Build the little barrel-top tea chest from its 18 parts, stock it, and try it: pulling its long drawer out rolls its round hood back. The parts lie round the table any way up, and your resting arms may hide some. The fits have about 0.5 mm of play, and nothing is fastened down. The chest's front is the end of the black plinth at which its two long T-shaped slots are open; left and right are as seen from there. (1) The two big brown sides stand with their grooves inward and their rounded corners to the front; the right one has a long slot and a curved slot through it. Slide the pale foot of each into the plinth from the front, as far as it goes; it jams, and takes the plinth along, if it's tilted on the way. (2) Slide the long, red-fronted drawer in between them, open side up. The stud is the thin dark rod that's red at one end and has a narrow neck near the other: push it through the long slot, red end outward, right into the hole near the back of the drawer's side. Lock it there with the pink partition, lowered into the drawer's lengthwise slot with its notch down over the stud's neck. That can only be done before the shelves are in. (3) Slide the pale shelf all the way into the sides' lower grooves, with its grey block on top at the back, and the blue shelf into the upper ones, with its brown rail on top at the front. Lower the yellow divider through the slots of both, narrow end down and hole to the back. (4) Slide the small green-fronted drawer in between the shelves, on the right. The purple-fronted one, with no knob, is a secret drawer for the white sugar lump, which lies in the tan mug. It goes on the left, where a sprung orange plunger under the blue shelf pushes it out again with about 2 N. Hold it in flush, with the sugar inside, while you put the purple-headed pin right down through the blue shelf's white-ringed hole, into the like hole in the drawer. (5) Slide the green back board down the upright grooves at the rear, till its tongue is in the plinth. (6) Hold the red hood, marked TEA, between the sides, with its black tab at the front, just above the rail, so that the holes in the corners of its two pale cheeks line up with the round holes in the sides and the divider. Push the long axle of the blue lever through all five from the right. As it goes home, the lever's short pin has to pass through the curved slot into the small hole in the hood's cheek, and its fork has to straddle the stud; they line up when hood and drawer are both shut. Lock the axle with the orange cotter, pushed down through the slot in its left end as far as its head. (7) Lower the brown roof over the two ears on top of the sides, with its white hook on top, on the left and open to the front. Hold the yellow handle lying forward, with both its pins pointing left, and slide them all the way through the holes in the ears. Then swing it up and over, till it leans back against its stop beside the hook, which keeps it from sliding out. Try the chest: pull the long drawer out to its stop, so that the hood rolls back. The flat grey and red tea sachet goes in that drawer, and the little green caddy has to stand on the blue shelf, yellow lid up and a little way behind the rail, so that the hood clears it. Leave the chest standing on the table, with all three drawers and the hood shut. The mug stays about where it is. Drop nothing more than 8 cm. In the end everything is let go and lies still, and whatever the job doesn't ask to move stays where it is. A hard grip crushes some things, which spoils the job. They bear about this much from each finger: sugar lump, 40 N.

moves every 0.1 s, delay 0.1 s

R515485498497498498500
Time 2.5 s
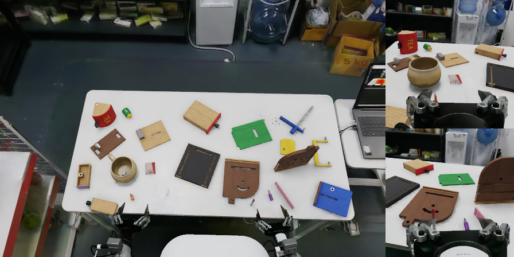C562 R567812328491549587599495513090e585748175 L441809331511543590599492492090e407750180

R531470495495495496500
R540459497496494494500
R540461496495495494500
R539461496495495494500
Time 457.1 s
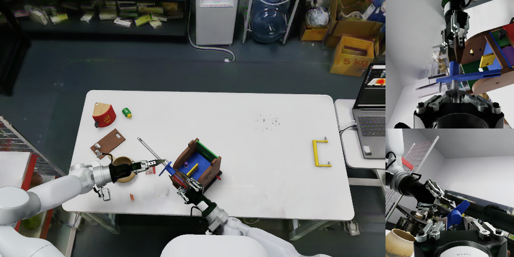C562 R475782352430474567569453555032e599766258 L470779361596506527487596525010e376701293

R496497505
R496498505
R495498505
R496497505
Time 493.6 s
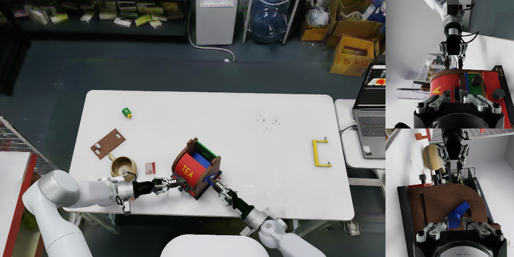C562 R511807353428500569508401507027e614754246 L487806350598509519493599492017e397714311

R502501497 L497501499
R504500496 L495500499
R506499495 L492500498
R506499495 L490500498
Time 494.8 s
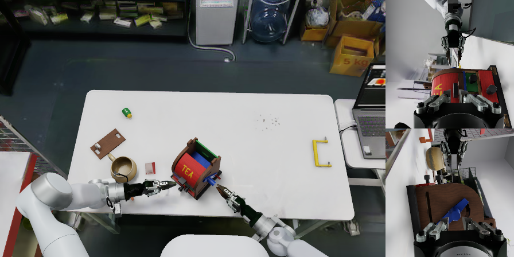C562 R518808347428500569507401508027e619750242 L478805348598509518493599492017e393713308

R505499495 L491499500
R505499495 L491499500
R503499497 L493499500
L496500500e495499496
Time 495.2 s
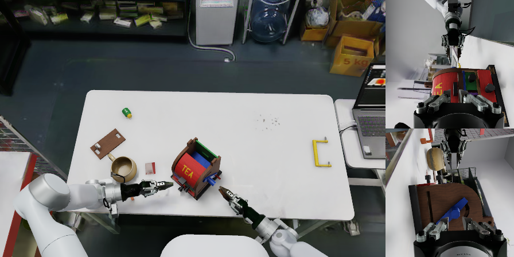C562 R520808345428500569507401508027e620748241 L476805347598509519493599492017e392713307

L498500501e495500496
L499499502
hold
hold
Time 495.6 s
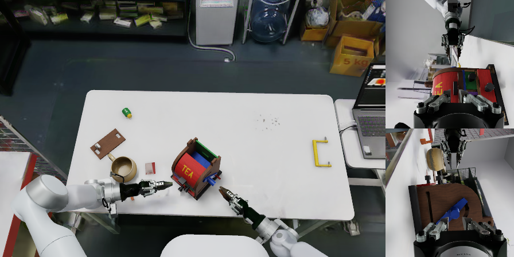C562 R520808345428500569507401508027e620748241 L475805347598509519493599492017e391712306

hold
L493504498500497508515
L486507496501494515515
L484503494501493516510
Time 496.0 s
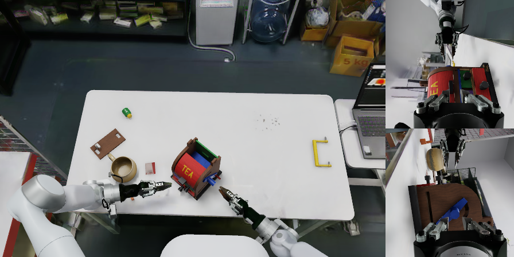C562 R520808345428500569507401508027e620748241 L473807347596517522484598492025e389709305

L487502493501493516500
L487502493501493516500
L487502493501494516500
L487503493501494517500
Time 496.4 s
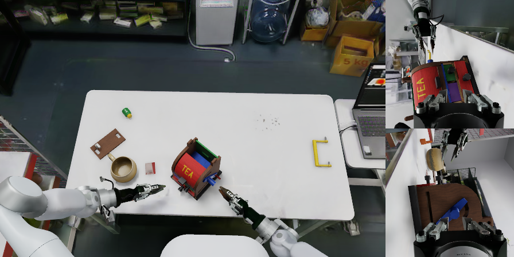C562 R520808345428500569507401508027e620748241 L465811345584543533458590491031e381694298

L487503493501493517500
L488502492501493516500
L488503492500494516500
L488503492500494516500
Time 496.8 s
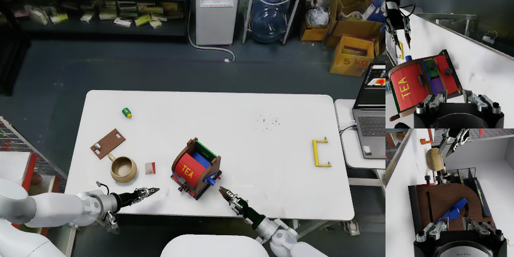C562 R520808345428500569507401508027e620748241 L458814343566562542437576487031e379684295

L488504493501494516500
L488505491501494516500
L488505491501494517500
L489505491500494517500
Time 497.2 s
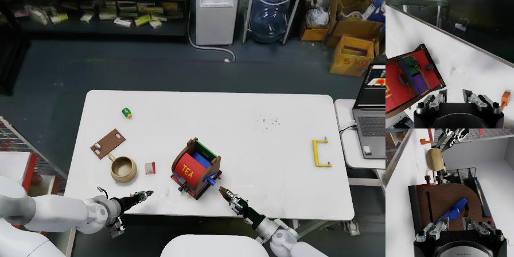C562 R520808345428500569507401508027e620748241 L451817341547574549422561483031e381678296

L490505491500495516500
L490505492501495516500
L490506492501494516500e514507517
L491507489500495516500e490526498
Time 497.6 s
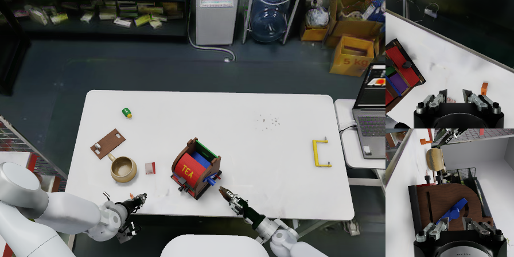C562 R520808345428500569507401508027e620748241 L443819339517582555410536474031e386679301

L491507490500494516500
L498504495500495507500
L501503496500496505500e483533486
L493503497501496510500e487537488
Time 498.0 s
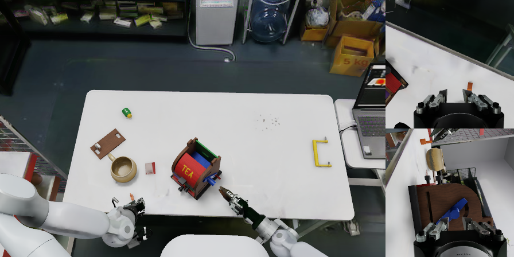C562 R520808345428500569507401508027e620748241 L439821337501583556407521470031e381689298

L495505495501495509500
L500504496500497504500
L500503497500498503500
L495502499500498506500e500519498
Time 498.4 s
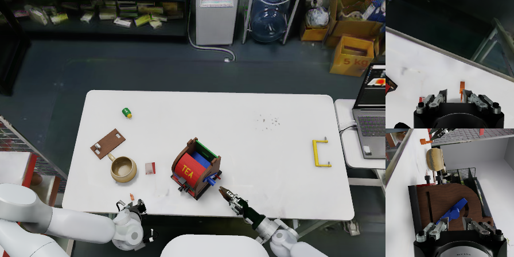C562 R520808345428500569507401508027e620748241 L436822335489582556407511465031e378700296

L496504497500497507500
L496504498501497506500
L498504498500498506500
L498502498500498503500
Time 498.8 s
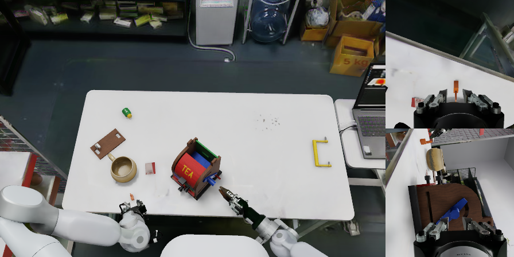C562 R520808345428500569507401508027e620748241 L433824334477580556408500461031e380707297

L502500501
hold
hold
hold
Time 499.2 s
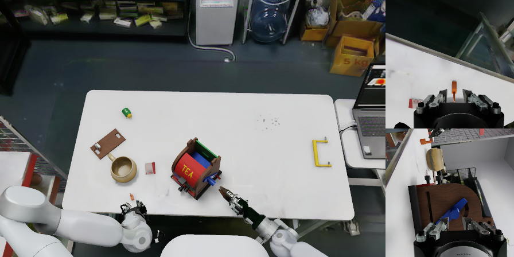C562 R520808345428500569507401508027e620748241 L434824334477579556408501461031e380709297

L498508505500501500500
L496514510500502500500
L494515510500502501500
L495512508
L497510506500501500500
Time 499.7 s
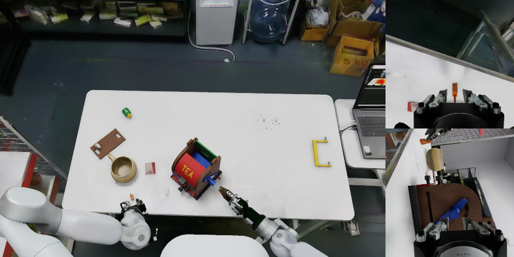C562 R520808345428500569507401508027e620748241 L432829338478579557407500463031e380710297

L498508505
L498506505500501500500
L498506504
L498506504
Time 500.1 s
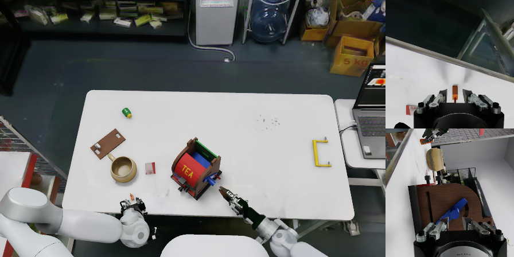C562 R520808345428500569507401508027e620748241 L431832340479579557407501465031e380711297

L499505503
L500504503
L500503502
L500503502
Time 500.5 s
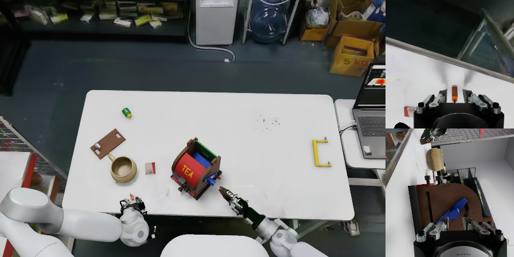C562 R520808345428500569507401508027e620748241 L431833341478579557407500464031e381712297

L501502502
hold
L501501499500501500470
L501501499500501500470
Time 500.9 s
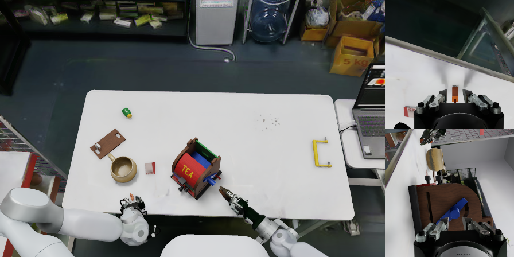C562 R520808345428500569507401508027e620748241 L431834342479579558407501464025e381712297

L500501499499501500481
L500501499499501500491
L500500499500500500491
L500500499500500500491
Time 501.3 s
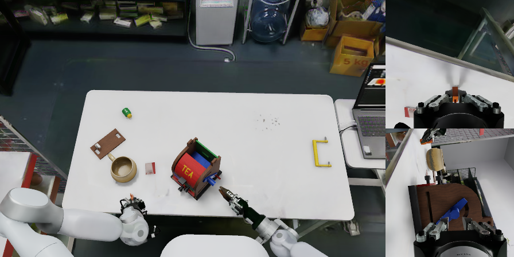C562 R520808345428500569507401508027e620748241 L431834342479579557406501465011e381712297

hold
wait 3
L500488499
L500476499
L501467503
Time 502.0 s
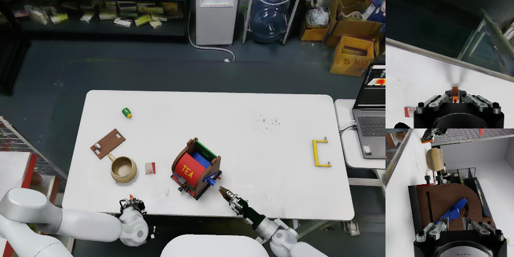C562 R520808345428500569507401508027e620748241 L431830340479580557406500466011e379709296

L501466504
R498495498492497501494 L507473507500508499491
R496489496485495501494 L514479509499516499491
R495481498484494500495 L514481510499517500491
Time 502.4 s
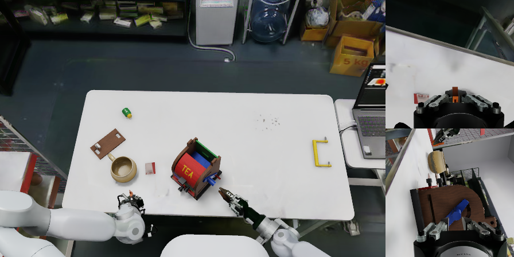C562 R519807343425508566508402520023e622744241 L434820341487581557403500477011e375702291

R493480499484494500500 L514482510499518499491
R493480500484494500500 L514482511500518499491
R493481500484494501500 L512481511500517500491
R492480502484494501500 L514481511499518499491
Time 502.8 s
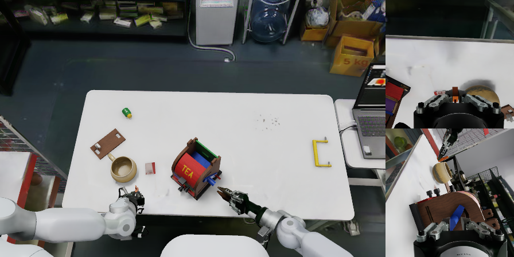C562 R517802342420522557506410543022e627736243 L440815343501582557400500502011e371695285

R491481503484494500500 L513481512499518499491
R490480504484494500500 L512481513500517500491
R489481505484494500500 L512480514500517500491
R487481507485494500500 L512481513499517499491
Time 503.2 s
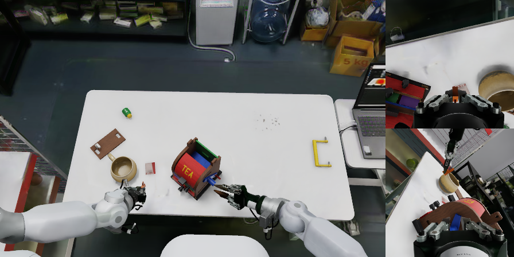C562 R513796342415536540502427569022e628732248 L448808346519585550406502533011e368689280

R485481509485495501500 L511481514500517499491
R485482512484495501500 L512481515500517500491
R484483513484494500500 L512481514500517500491
R482482515484495500500e482517530 L513481515500518499491
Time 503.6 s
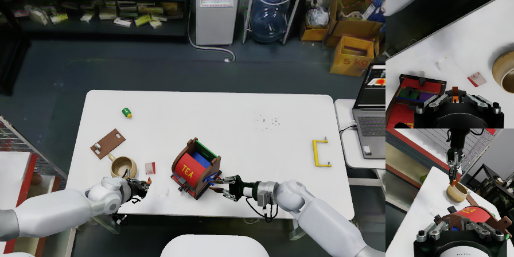C562 R506790344412542522496448585022e625734258 L454802348533586540418505557011e368684279

R481482516484495500500e479517533 L512482514499518499491
R479482517484495501500 L511482515500518500491
R478483519484495501500 L512481515500518500491
R477484519483495500500 L513481515500518500491
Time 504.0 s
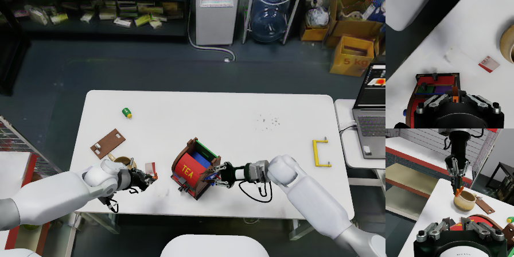C562 R499784348411545506490468594022e617739270 L460797350542586528434508575011e371679282

R476485519483495500500 L513480516500518500491
R477486519484495500500 L513482515500516500491e519482520
R480490516486496500500 L511484515501513500491e518484518
R484491514489497500500 L507488511500511500491
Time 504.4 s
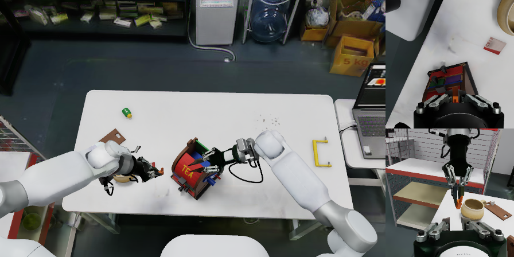C562 R490778354410543487482492598022e605741286 L466790353548586514456511589011e377673289

R492496508495498500500 L503493508501506500491
R493497507496499500500 L503494508501504500491
R492497506494498499500 L505493505500506499491
R490495506494498500500 L505493507501506500491
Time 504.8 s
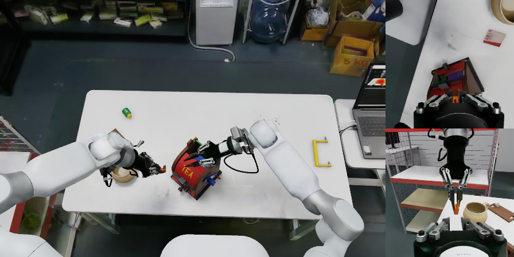C562 R485776358411541480479503598022e598740294 L468788354550586507466512593011e381671293

R492495506496499500500e491489514 L504494507501504500491
R494498505496499500500e494488512 L506493505501504499491
R495498504497498499500 L505494506501504499491
R494498503496499499500 L505494505501504500491
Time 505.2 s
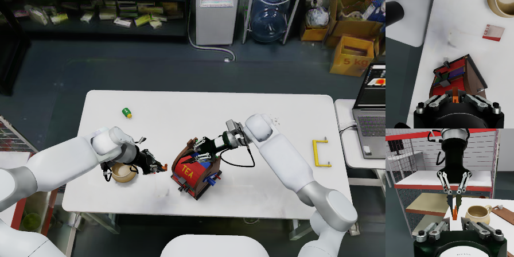C562 R483774359411539476477508597022e594737299 L469786355550586504472512595011e383670295

R494497504496499500500 L504495505501504500491
R496499503 L504495504
R498500502e500492505 L502497505
Re502492503 L502498503
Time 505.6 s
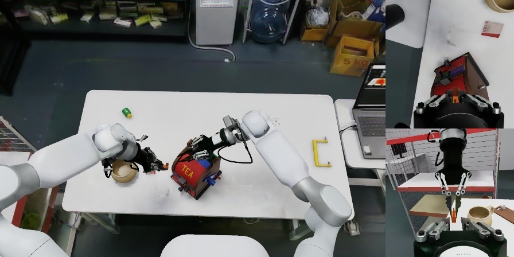C562 R480773360411537473476511596022e591736302 L470785356550586502475512596011e385669296

R502501500 L502498503
L502498502
L501498502
hold
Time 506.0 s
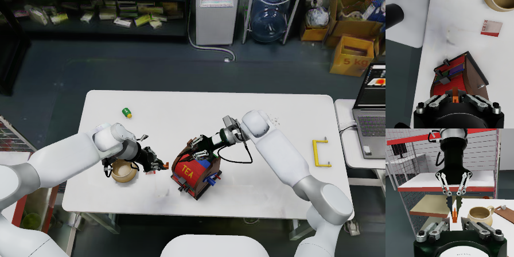C562 R481774360411538473476511596022e592735302 L470785356550586503475512596011e385669296

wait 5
R491503498
R483506495500500501500
R486505494
R488506494
R488505496499500501500
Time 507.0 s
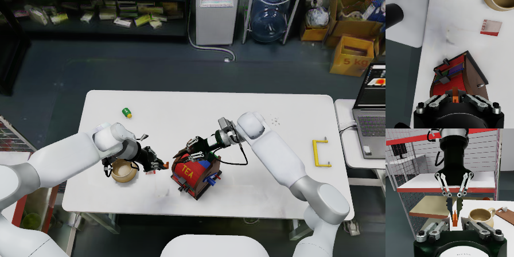C562 R476775360411538474476511597022e590736303 L470785356551586503475512596011e385669296

R487506494e495498504
R490505496e497495504
R493504498
R493502498500499501500
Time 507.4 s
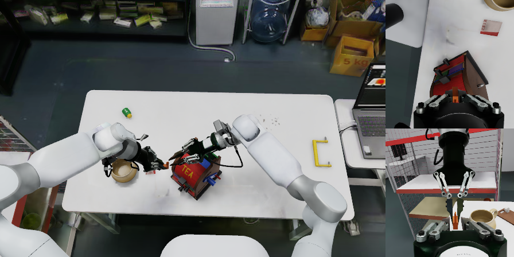C562 R472776358411537473476512596022e589735304 L470785356551586503475512596011e385669296

R494502498
R494503498
R493504497
R493503497
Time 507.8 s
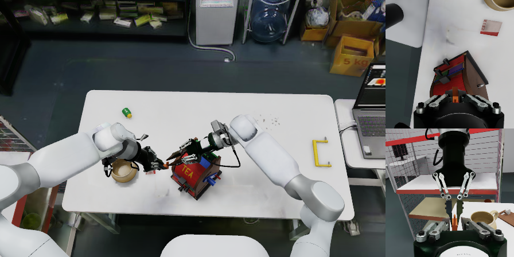C562 R470777358411536473475511596022e587736304 L470785356551586503475512596011e385669296

R496502498e500497502
R498502498e501496502
R500501499500500500478
R500500500500500501478
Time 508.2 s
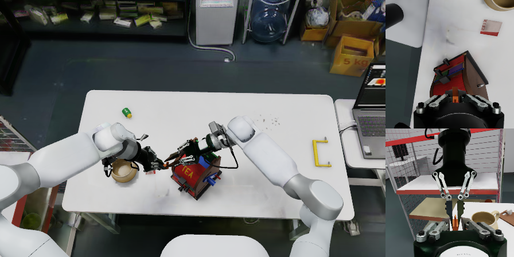C562 R469778357411536472475512596012e587735305 L470785356551586503475512596011e385669296

R500500500500500501488
hold
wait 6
L500500500500500500516
L500500500500500500516
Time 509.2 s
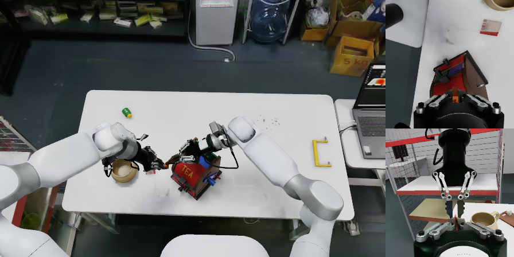C562 R469778357410535473475512596003e587735305 L470785356551586503475511596012e385669296

L500500500500500500513
hold
hold
hold
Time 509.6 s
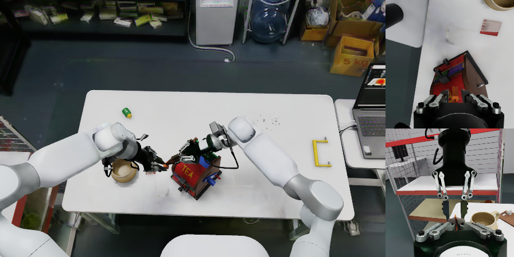C562 R469778357410535473475512596003e587735305 L470785356551586503475511596025e384669295

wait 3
L494489499
L488479499
L483474501
L483474500
L490484500
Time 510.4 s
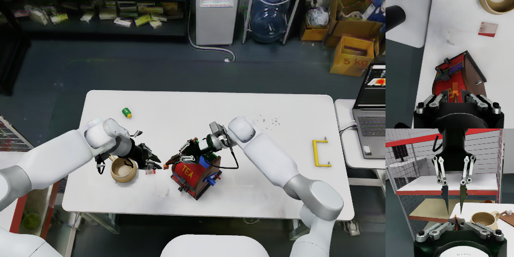C562 R469778357410535473475512596003e587735305 L466777356551586502476512596025e382666291

L497495501
L499501498
L499502499
L499501499
L498501499
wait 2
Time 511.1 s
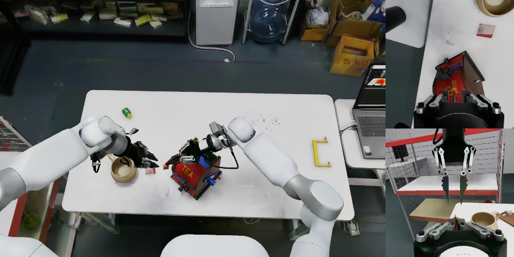C562 R469778357410535473475512596003e588736304 L464774356551586503475511596025e380665289

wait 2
R508494498494503502497 L502495498496496495505
R517489496487505505497 L503491496491491489505
R524490497484507506497 L501491497491489487500
R524491498484508506497 L501491497491489488500
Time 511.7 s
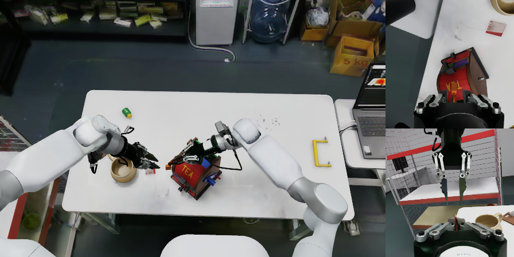C562 R474774356407526473480524595004e591737301 L465771354561579500468524592029e378668287

R524491498485508505497 L503491496491490488500
R523492499484507505497 L504492497491490488500
R522493500484507505497 L504494497490490487500
R521495500484507505497 L505495497491490487500
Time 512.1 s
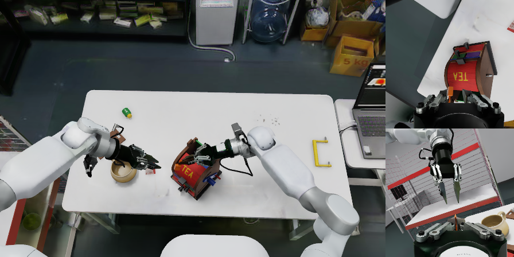C562 R482770355403514478485542590004e598740295 L467767352572569499462541583029e373672283

R520497500484508504497 L505497497491489488500
R519499500484508504497 L507498496491489488500
R518500499484507504497 L509500494490490488500
R516501500484507504497 L509502494490490488500
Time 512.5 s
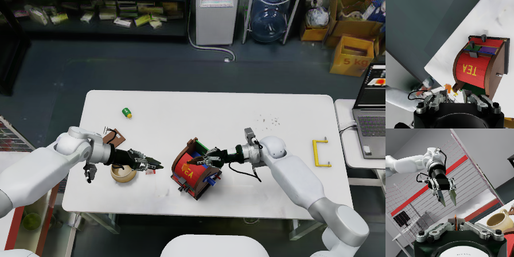C562 R490768355401501487491563577004e604742286 L470765351585553503459562567029e370679280

R515502500484507504497 L510504495491490488500
R514504500484507504497 L511506495491490487500
R513507499483508503497e513499484 L513508494490490487500
R512508499483508503497e514498484 L513510494490490488500
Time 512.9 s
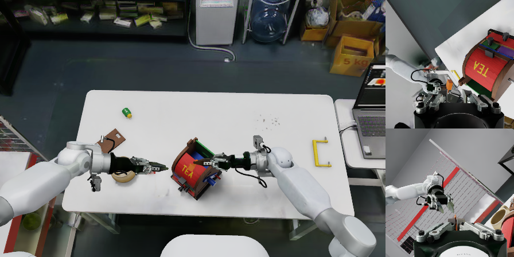C562 R495768355400494497493577563004e608744280 L474766349592539509462575554029e368684279

R511512496484506503497 L515511494490490488500
R509513496483506503497 L515513494490490488500
R509514497483507503497 L516515493490490488500
R510513497484507504497 L518516493490491488500
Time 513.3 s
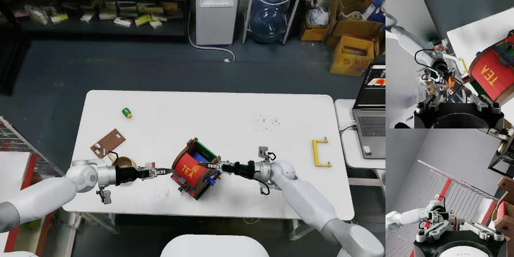C562 R499772355401488511494591541004e612744273 L480770348595523521471589534029e368691281

R508514496485507503497e510495489 L518516493491492489500
R507513496487506502497e510492493 L515514494492493490500
R505513495490503501497 L513511494493494492500
R503507497494502501497 L508507496496497496500
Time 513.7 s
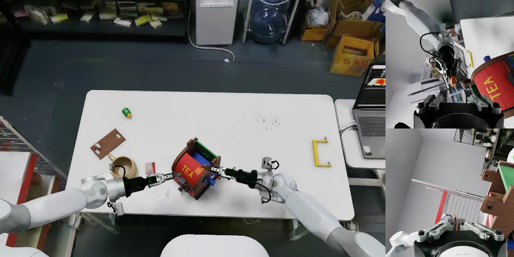C562 R502775354403486521492597525004e615744269 L485775346595512530481596521029e370697284

R503508497495502501497 L507505497497498497500
R503507498494502501497e504493500 L506505500497497496500
R504508498494502501497e505492502 L507506498497497496500e507504512
R503508498495502500497 L506506499497497496500e508503513
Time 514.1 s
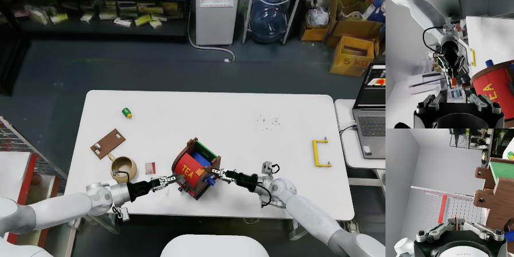C562 R503778353404486525490598518004e616743268 L488777346594508534486598516029e371700287

R503507498495502500497 L506507497497498497500
R503507498495502501497 L506508497497497497500
R503507498496502501497 L504506498498498497500
R502505498e503494502 L503502498e505500507
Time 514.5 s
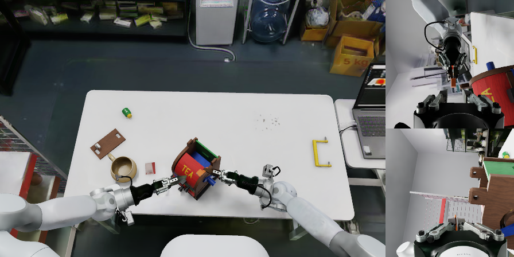C562 R503779353405486528489599513004e617742267 L490779344593505536490599512029e373702290

R502503499e503493503 Le504497506
R502502499
R502501500
R502501500
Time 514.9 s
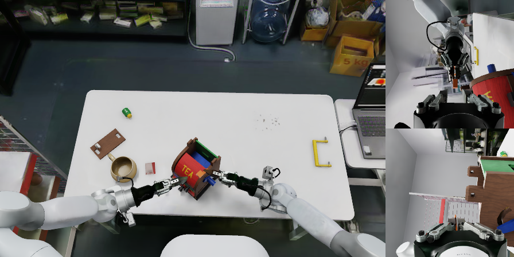C562 R504780353405486529489599512004e618741268 L490779344593505536490599512029e375702291

hold
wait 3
L509501504
L518502506
L515501503
